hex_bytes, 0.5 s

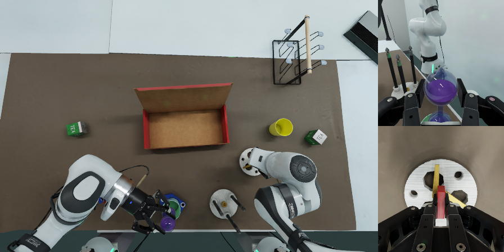R 312 848 -35, -1 100 0, -41 -1 91, 13. L -53 668 -227, 79 19 -59, -59 -4 -80, 53. Camera 882, 2 99 15, 100 -2 0

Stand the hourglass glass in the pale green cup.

800800800800800800FE9809803803800800800DD0
